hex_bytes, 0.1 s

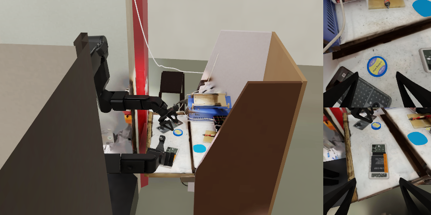R 6 1196 1307, 23 64 73, 95 1 -31, 90. L 73 1231 1616, 62 75 -24, -35 -1 -94, 76. Camera 1285, 0 56 83, 100 0 0

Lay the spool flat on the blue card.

80080080080080080018C7F37FB80380080080037D
